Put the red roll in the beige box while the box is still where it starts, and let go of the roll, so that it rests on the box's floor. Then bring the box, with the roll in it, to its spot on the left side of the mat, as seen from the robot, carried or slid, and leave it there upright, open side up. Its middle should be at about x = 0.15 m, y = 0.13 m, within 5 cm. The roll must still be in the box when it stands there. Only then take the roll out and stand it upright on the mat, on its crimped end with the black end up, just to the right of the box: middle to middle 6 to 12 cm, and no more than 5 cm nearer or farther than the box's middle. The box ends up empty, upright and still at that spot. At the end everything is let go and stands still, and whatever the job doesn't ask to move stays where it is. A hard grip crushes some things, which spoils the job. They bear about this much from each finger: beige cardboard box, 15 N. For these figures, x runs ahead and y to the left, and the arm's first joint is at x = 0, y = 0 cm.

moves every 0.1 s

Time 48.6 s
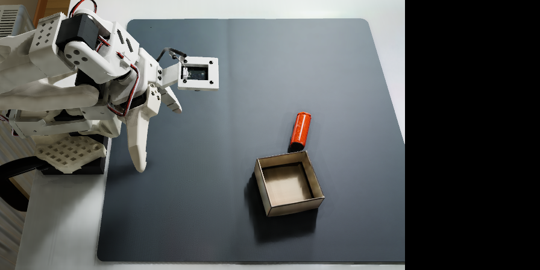C559 R497608316552585500498501600114

R502499501496494500460
R505498501493488500460
R509499501487477501460
R512499502482468502460
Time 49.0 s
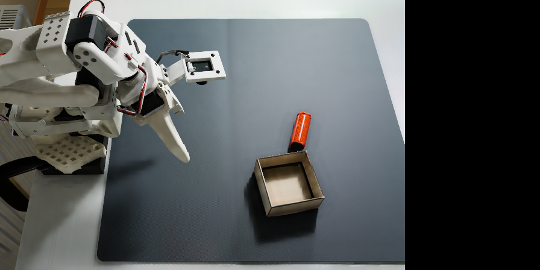C559 R499608316549587501473515595066

R515498502479463503461
R517498501478459503474
R517498501477458502489
R518498501478457502500
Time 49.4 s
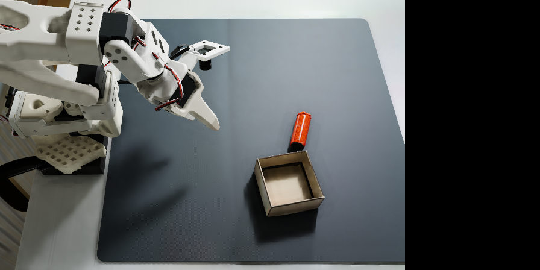C559 R505608317543590501422537551033

R518499501479456503500
R518498501480456503500
R519498501481456503500
R519498501482456502500
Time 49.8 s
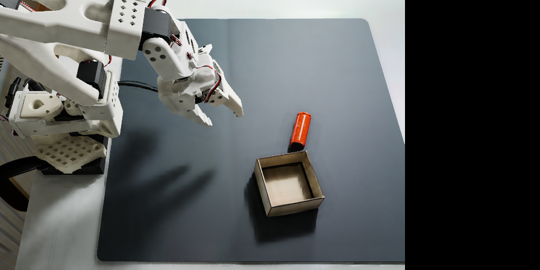C559 R510609318537593501408537488033

R518498501483456503500
R517499501483455504500
R518499501484454503500
R518500500485455504500
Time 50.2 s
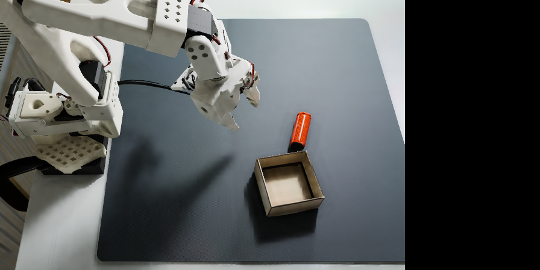C559 R518609319530595501445518418033

R518500501486454503500
R518500503487452503500
R518501503488453503500
R519501502489453503500
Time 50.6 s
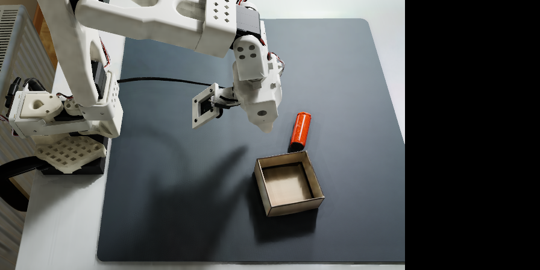C559 R524609319525597501503500400033

R520502503490452503500
R520503503491452502500
R520504503492453502500
R520505503493454502500
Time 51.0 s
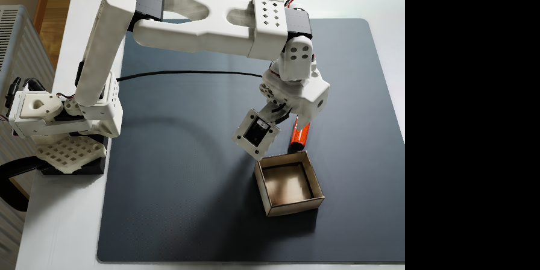C559 R532612320516599502574489434033

R517504504495464500500
R514503503496473499500
R508501502498486499500
R504500501500496499500
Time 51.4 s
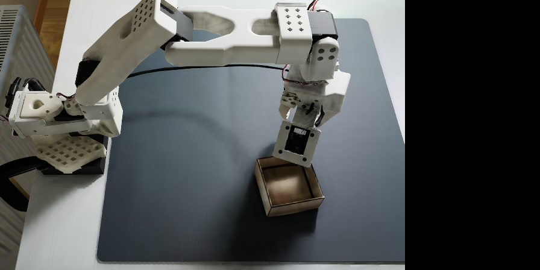C559 R536613320515599502591487461033

hold
hold
hold
hold
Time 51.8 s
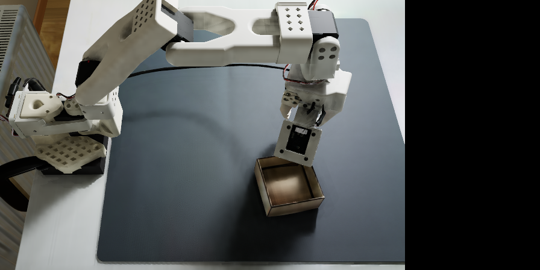C559 R536613320515599502591487461033

R500509500500500501500
R501517499500501501500
R502518499
R501516499
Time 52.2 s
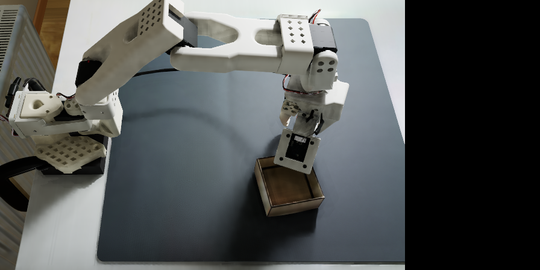C559 R537617320514599503591488461033

R501512499
R501510499
R501506499500501499467
R501503499500501499467
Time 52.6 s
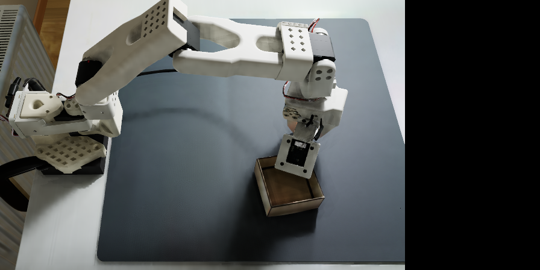C559 R538620320516599502591486461020

R499503499500501501479
R499502499500501501482
R499502499500501501482
R499502499500501501482
R500502500
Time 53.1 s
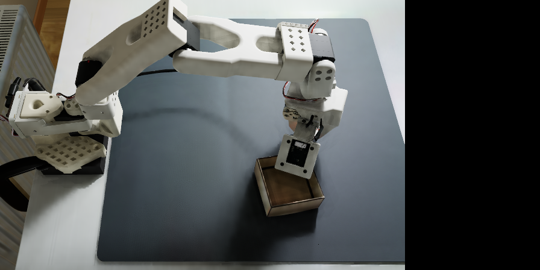C559 R538620320516599502591486461018

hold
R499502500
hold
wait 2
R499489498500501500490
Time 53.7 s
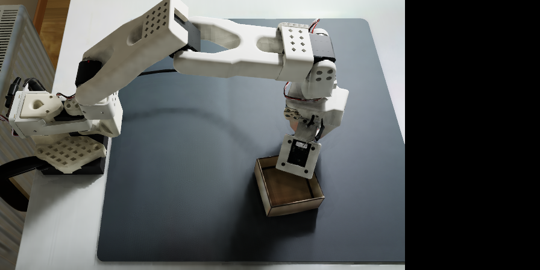C559 R538620320515599503591487461018

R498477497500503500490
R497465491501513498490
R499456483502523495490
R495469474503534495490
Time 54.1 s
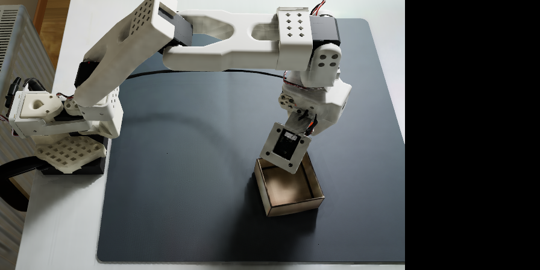C559 R534612317511599502584492446014

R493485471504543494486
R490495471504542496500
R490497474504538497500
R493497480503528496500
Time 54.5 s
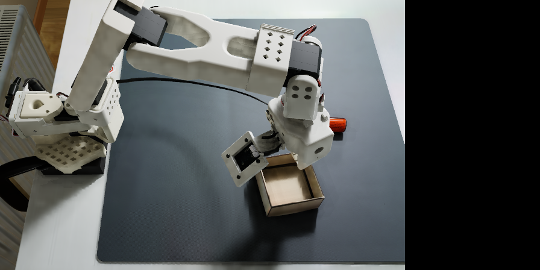C559 R530609305516599499534494406000

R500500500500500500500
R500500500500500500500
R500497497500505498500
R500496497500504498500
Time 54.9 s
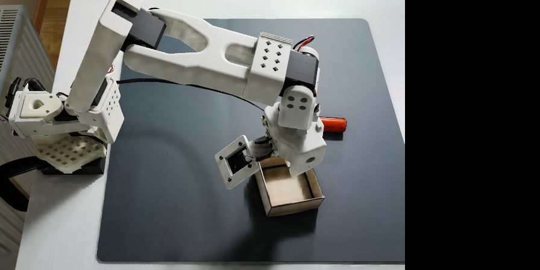C559 R529610304513599500531496405000

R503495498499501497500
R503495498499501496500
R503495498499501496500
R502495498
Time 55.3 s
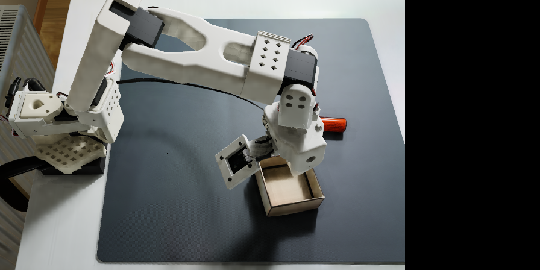C559 R529610304514599499531495405000

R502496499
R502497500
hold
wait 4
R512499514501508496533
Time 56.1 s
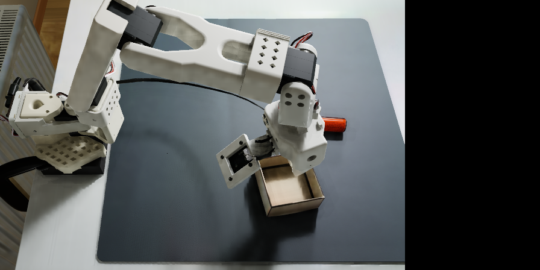C559 R529609304516599499530494405000

R523499528504515491533
R530503539506518489525
R531509541510522490507
R525511534508515493500
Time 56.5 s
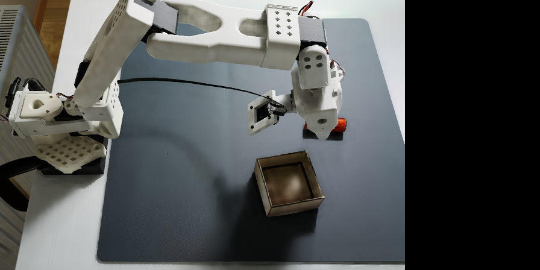C559 R542610318531595501497502400032

R517511523506509495500
R509507511503504497500
R502503505
R500501502
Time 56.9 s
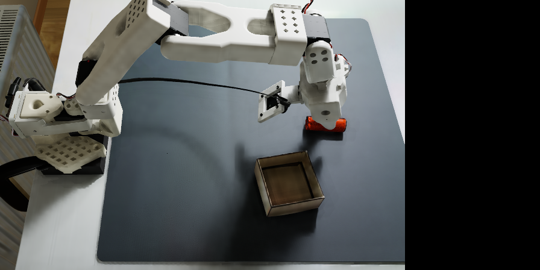C559 R545612322535594503490506401032

R500501502
R500501502
R500501502
R500501502
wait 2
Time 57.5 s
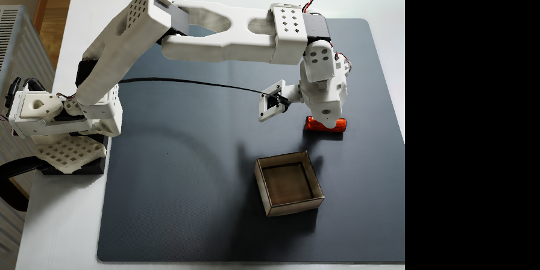C559 R545613323535594503491506401032

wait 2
R499509501500500502500
R498518503500499504500
R501519502500499503500
R505516501
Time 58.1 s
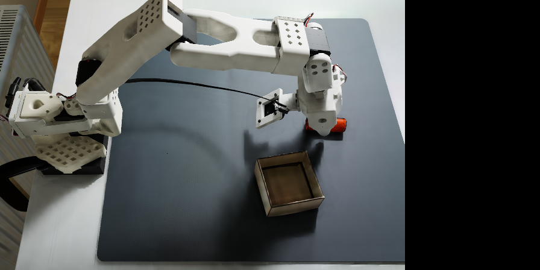C559 R545619324531595503492506401032

R505511500
R504509500
R502506500500500500468
R499504500500500501468
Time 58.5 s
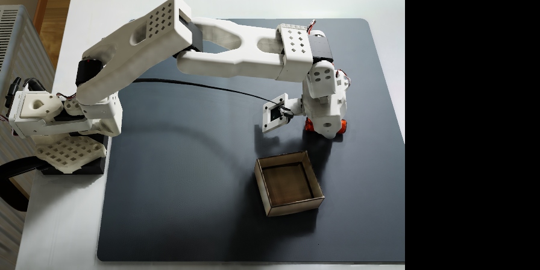C559 R548621324534594503492506401019

R498503500500500502480
R498504500500500502482
R498504500500500502482
R497504500500500502482
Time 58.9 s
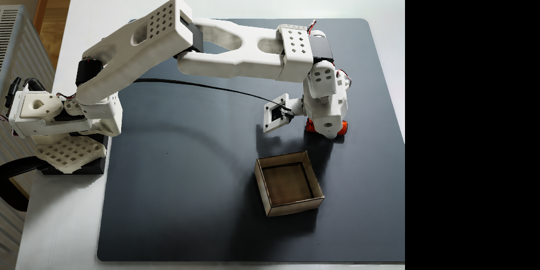C559 R548621324534594503492506401018

R498503500
R499502500
R499502500
R499502500
R499502500
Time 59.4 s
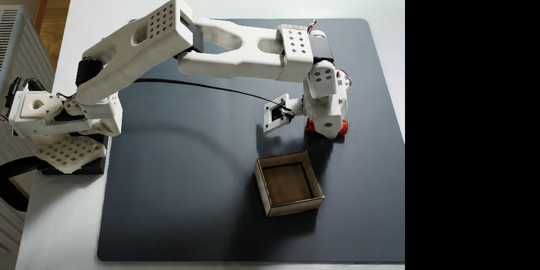C559 R548621324534594503492506401018

hold
hold
R498490497
R497479494
R494466488498498500490
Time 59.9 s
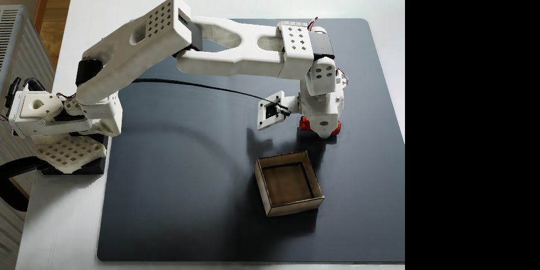C559 R545619323528596503493505400018

R494456483496494498490
R486467471494489500490
R479483463492484502490
R477492462493486503490
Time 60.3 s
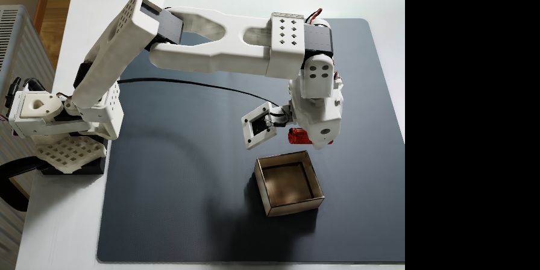C559 R537610312521598500512497401018

R479496467495487503490
R486495474496492500490
R490496480498497499490
R497500489
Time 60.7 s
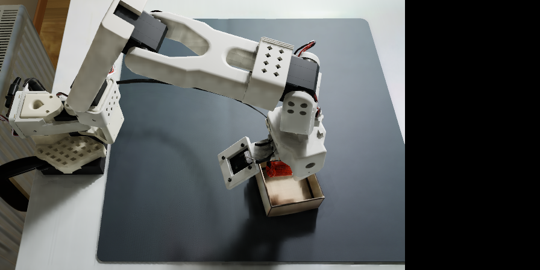C559 R530611303515599499523495403018

R501504495499501497490
R502500498499500497490
R503496497499500497490
R504495497499500496490
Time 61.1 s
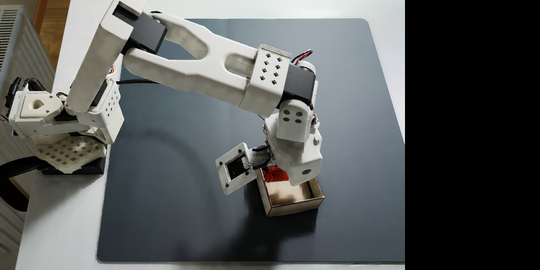C559 R529613303515599499523495403018

R504494497499500496490
R504494497499500496490
R503494497499500496490
R503496498
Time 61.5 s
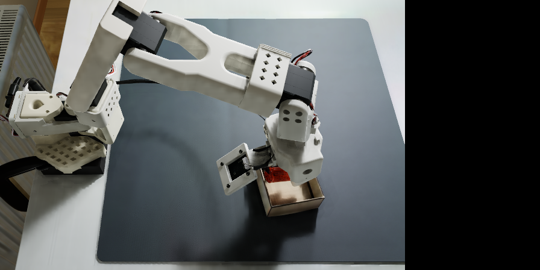C559 R530613302516599498523495403018

R502496498
R501498499
hold
hold
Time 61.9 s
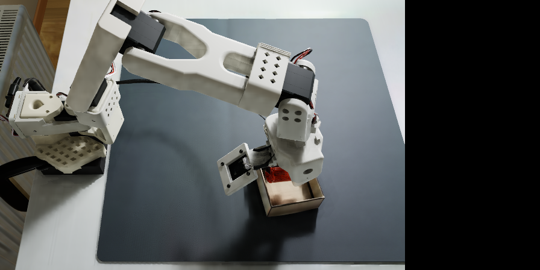C559 R530612302517599498523494403018

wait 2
R503500502
R507500503500499498490
R504506503500499499490
R500514503500499502490
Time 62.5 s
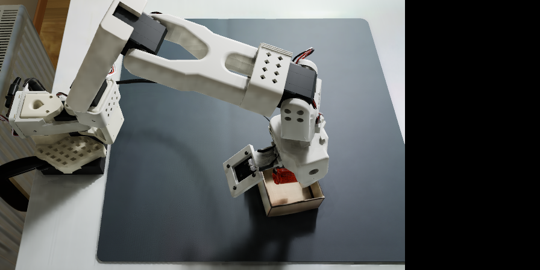C559 R532612302521598497523492403018

R498517502
R497519502
R497516501501501502490
R497513501
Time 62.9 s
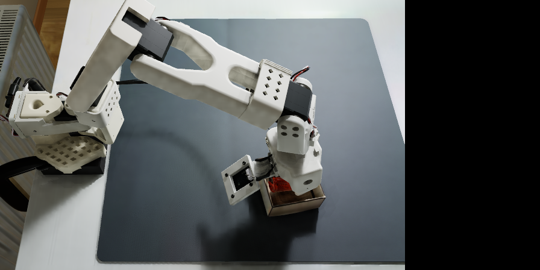C559 R532618302519598497523493403018

R498507501
R499504501
R498504502
R498503502
R498504502
R498504502
R498503501
R498503501
R499502501
R499502501
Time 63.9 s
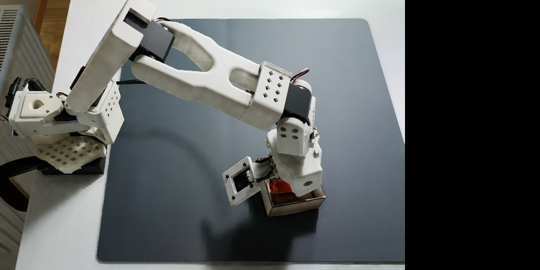C559 R532619302520598497523493403018

R499502500
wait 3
R500500500500500500514
R500498498
R500495497500501500500
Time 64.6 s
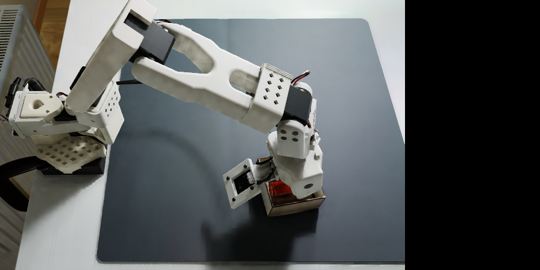C559 R532619301520598497522492403029

R502491497500501499496
R502492497500501499494
R503493498499501497495
R503494499499500497500
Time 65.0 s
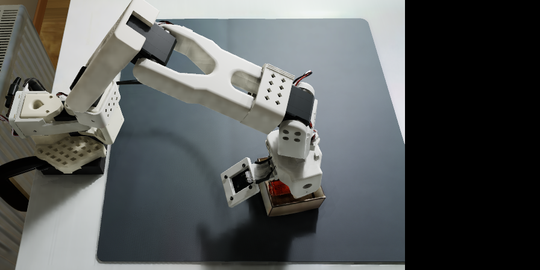C559 R531619301517599498522494403025

R503493498499500497500
R503493498499500497500
R504493499499500497500
R503495499
R502496499
R501497499
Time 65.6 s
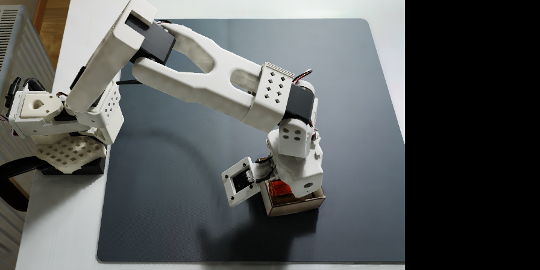C559 R532618301518598498522494403024

hold
hold
hold
R499501498500501500510
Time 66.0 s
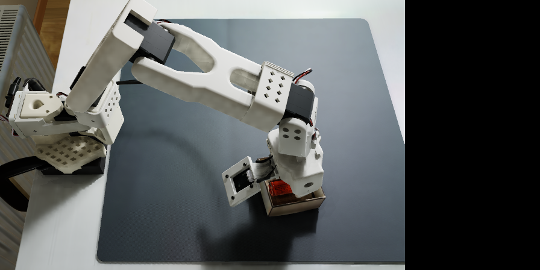C559 R532618301519598497522493403026

R499503496500502501510
R500502497500502501515
R500501499500501500509
R499501500500500500505
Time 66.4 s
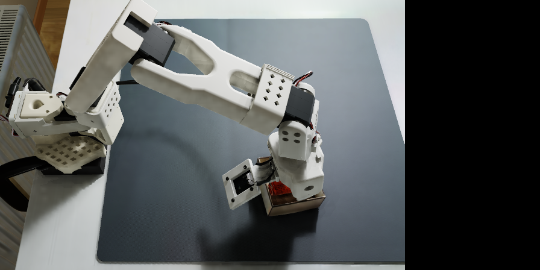C559 R532618300519598497520493402037

hold
hold
R499502500
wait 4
R496495509502507501506
R493491518504514502506
R490492524507527503506
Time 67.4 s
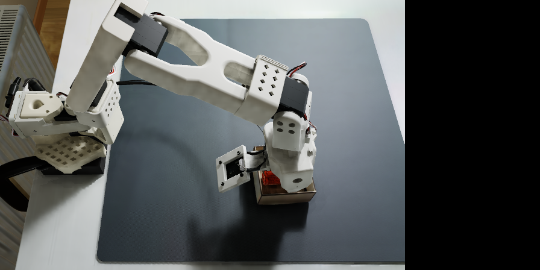C559 R530616304516599498502498400038

R488493527508537504506
R486495528508543506505
R486496530507545506505
R485496530505546506506
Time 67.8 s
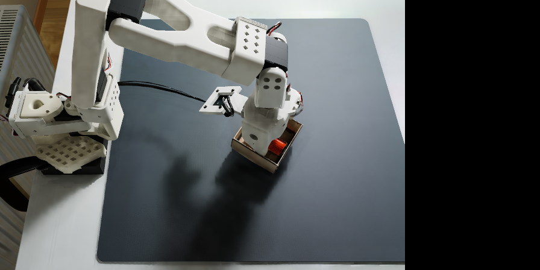C559 R524615315509600501439506421038

R484497530504547508506
R484498532502547508505
R484499534500547507505
R484500535497547507505
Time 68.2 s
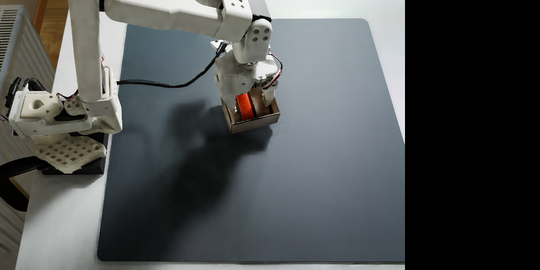C559 R518614326500600502403500475038

R485501535495546507506
R485502535493545505505
R487501536491544503505
R489500533491537502505
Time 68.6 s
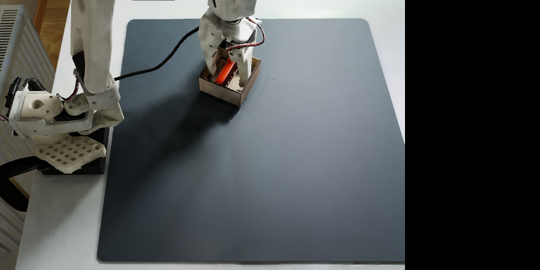C559 R511616340489599495411492545038

R491499529492530500505
R493500522494522499505
R495502518496515499505
R497504513498508498505
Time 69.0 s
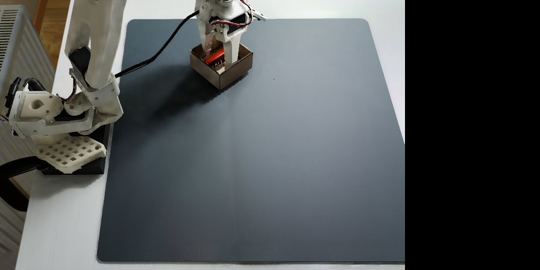C559 R508617350486598490434498575038

R499505510500502498505
R500502506501500499486
R501500505501499499486
R500500504501499499489
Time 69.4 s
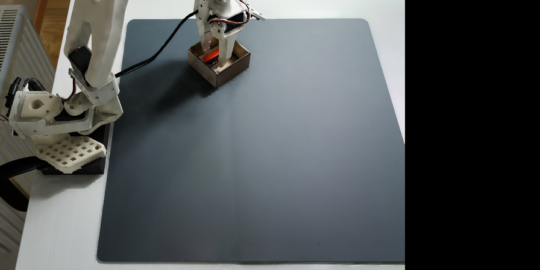C559 R508617351486598490435499576027

R500500503
R500500503
R500500500500500500500
R500500500
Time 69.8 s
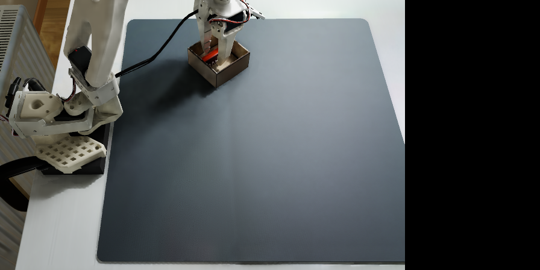C559 R508617351487599490434499575024

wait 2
R501488499
R501476497501499500500
R501478498506483497500
R502485499509466496500
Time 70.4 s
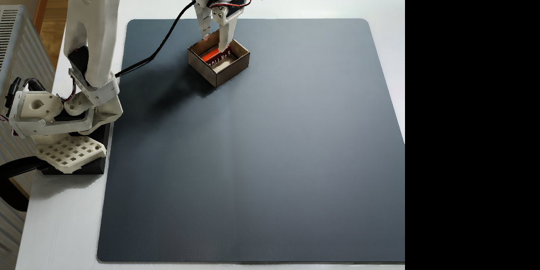C559 R508610351490599493422497562024

R500495498509458496500
R500499499508454494500
R499500499507453492500
R499500498506453491500
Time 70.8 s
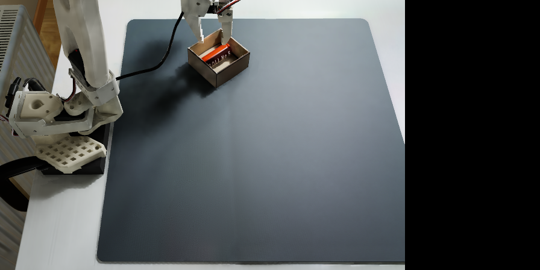C559 R508609352501600501400501506024

R499500498504453490500
R499500499502453489500
R500500499501453488500
R500500499500454486500
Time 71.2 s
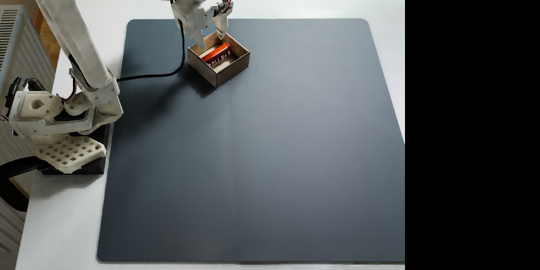C559 R508609352513599511423517439024

R500500498498455485500
R500500498496455484500
R500500499495455483500
R499500499493456481500
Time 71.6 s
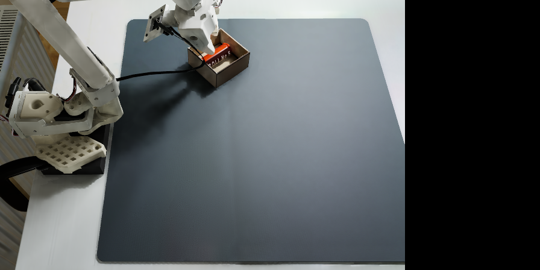C559 R508609352528594521494523403024

R499502499492457481500
R499504498490457480500
R498506499490462481500
R497508501491467483500
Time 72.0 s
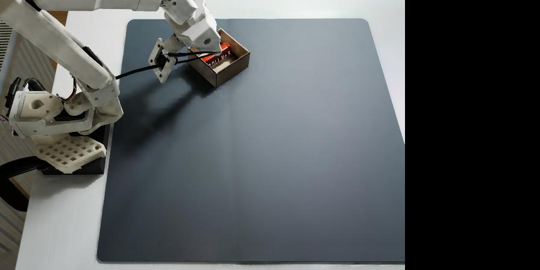C559 R508611352539588529554503416024

R498507500493477488500
R499504500495486492500
R500502500498493496500
hold
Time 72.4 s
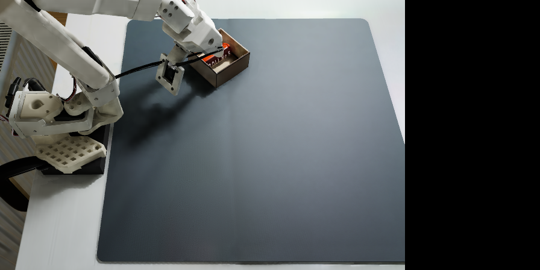C559 R508612352542585531568493427024

hold
hold
R499507501
R499515503500500502500
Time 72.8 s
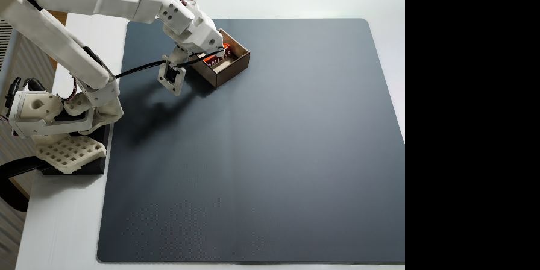C559 R508614353543585532568493427024

R501515504500500502500
R504509505
R505507504
R505507504
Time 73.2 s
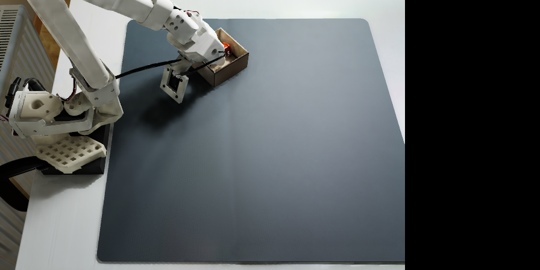C559 R509619354541585532569493428024

R503503503501501500476
R500501501500501500476
R500501500500501501482
R500501500500501500482
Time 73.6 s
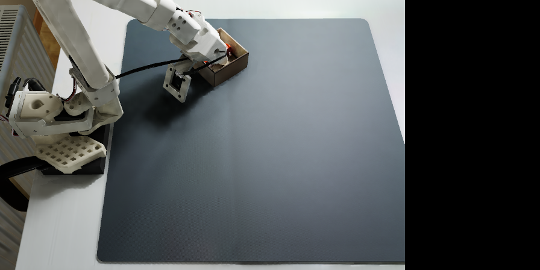C559 R509619354542585532569493428019

R499501500500500500482
hold
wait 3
R501490499500501500490
R501479499
